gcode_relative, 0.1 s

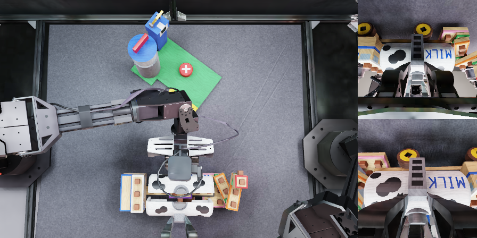R -167 -11 139, 58 0 -81, 2 100 2, 26. L -54 -15 132, -71 1 -71, -1 -100 -1, 26. Camera 2 -9 844, 12 0 -99, 0 -100 0

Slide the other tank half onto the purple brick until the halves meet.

T1 G91 G1 X-0.1 Y0.0 Z-0.3 A0.0 B0.0 C0.0 S0.0
T2 G91 G1 X0.0 Y0.0 Z0.0 A0.0 B0.0 C0.0 S0.0
